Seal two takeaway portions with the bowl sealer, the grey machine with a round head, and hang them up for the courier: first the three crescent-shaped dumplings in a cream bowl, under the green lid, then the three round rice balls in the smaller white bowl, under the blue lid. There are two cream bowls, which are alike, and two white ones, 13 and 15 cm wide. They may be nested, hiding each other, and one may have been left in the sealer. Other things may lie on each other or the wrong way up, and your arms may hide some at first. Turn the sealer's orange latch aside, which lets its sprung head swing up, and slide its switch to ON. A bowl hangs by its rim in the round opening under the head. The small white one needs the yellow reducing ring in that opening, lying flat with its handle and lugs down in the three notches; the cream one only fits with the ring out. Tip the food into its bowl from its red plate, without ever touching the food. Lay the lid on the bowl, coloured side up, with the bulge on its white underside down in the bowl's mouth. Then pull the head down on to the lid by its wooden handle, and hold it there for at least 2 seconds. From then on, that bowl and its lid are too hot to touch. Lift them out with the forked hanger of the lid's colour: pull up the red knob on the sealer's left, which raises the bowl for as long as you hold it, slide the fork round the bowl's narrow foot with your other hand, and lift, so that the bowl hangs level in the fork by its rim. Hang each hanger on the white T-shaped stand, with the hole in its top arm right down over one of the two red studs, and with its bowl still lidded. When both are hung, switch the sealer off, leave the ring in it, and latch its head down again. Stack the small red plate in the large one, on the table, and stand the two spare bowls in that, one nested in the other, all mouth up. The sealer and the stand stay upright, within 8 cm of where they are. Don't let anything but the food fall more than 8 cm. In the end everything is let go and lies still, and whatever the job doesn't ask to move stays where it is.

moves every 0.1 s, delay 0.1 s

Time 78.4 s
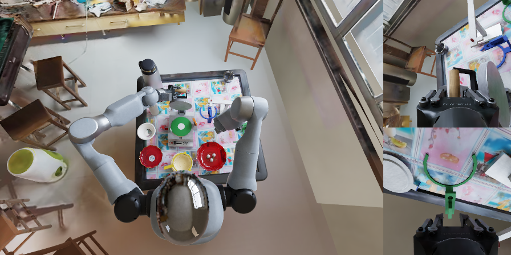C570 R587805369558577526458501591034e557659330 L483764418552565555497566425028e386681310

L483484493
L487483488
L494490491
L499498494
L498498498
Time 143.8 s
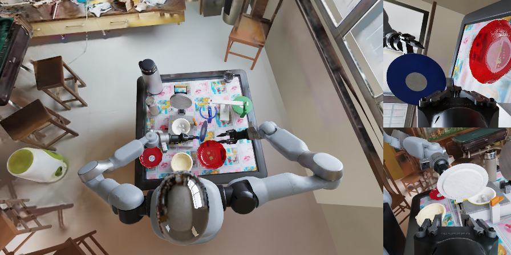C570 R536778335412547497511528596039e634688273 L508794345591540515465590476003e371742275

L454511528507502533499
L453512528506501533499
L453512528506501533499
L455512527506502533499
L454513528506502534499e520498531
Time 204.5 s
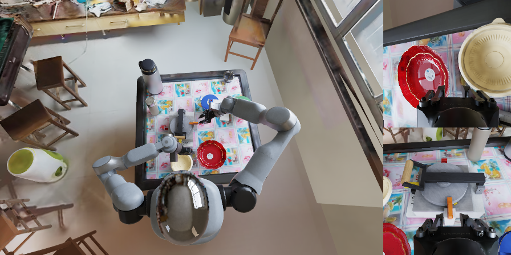C570 R509801374443582501502500600034e597679323 L499818319546589501411546498035e380749281

L446491469500490499500
L444499469500490500500e458457440
L445502470500490500500e464449441
L456505474499492499500
L465506479499493500500
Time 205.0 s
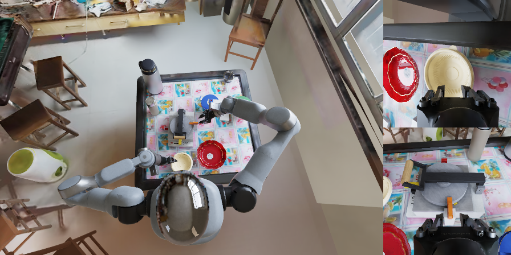C570 R509801374443582501502501600034e597679323 L470817306545589510413547482036e359729254

L479504487499496500500
L489503491
L498501496
L499501497
L501501498
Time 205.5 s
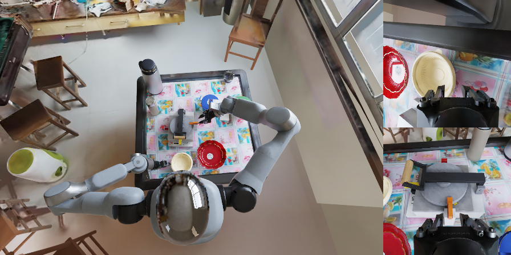C570 R509801374443582501502501600034e597679323 L462818302545589512414546477036e354717247

L501501498
L501501498
L501501498
L501501498
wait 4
L504510501500499500500
L508520502
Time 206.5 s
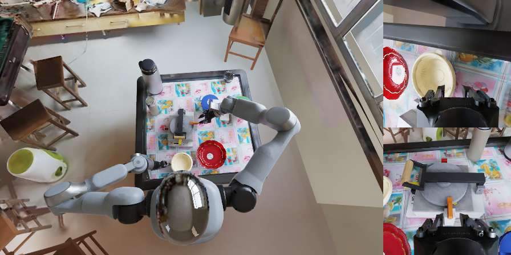C570 R509801374443582501502501600034e597679323 L462819301545588512414547477036e355718247

L509524501
L506523503
L504517503
L502511502
L500505501
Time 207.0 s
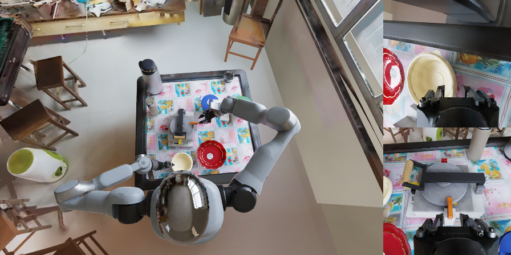C570 R509801374443582501502501600034e597679323 L467828302546588512415547477036e357727249

L499503501
L498501501
hold
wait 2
L499501501500500500464
L499501501500500500464
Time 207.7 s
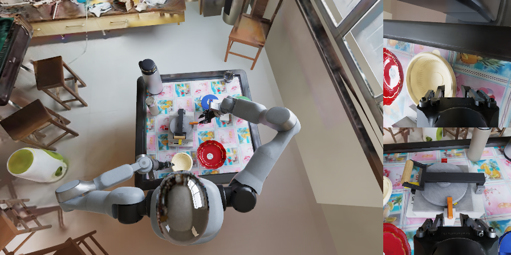C570 R509801374443582501502501600034e597679323 L467829302545588512415547477031e358728250

L499501500500500500474
L500500500500500500490
L499500500500500500490
L499500500500500500490
L499488500
L500475500
L501475502
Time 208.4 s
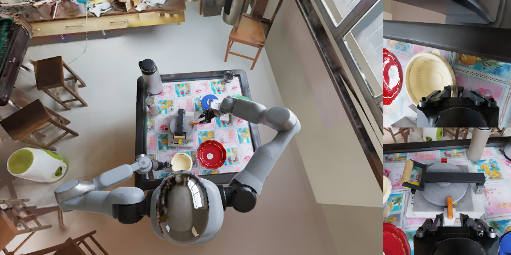C570 R509801374443582501502501600034e597679323 L466827301545589511415546476011e357727249

L503482502
L501492501
L501496503
L500498502
L500498502
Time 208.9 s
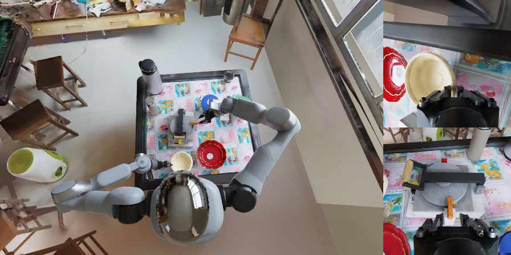C570 R509801374443582501502501600034e597679323 L467821302545588511415547477011e357725250

L500499502
L500499501
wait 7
L510494507501503500490
L520490512501506500490
L536483520500510499490
L542480525500513500490
L549479531501513500490
L549482529501513500490
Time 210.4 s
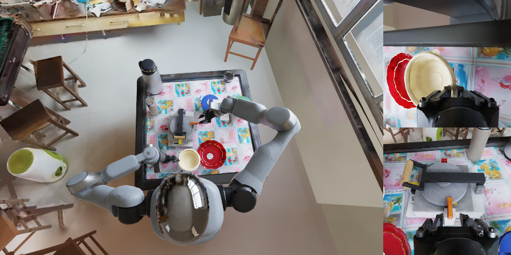C570 R509801374443582501502501600034e597679323 L482814309546589504412547491011e366739263

L551490526501511499490e546535549
L552498524500508500490e549528546
L553505520499505500490
L552509519500503501490
L539512513499502501490
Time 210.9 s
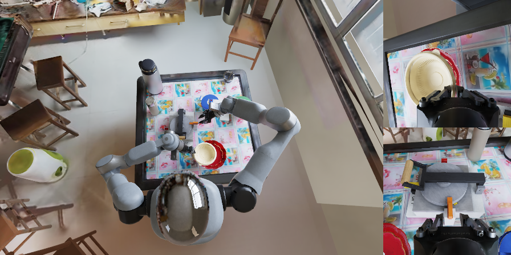C570 R509801374443582501502501600034e597679323 L509810321547588498412547506011e388754287

L529509510e525499524
L515507508e511492518
L509504504
L503503500
L502502500
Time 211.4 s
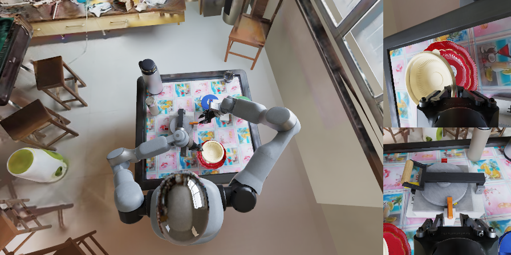C570 R509801374443582501502501600034e597679323 L519813324547588496412547507011e398755296

hold
hold
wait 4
L500509499
L500519499
L499525496
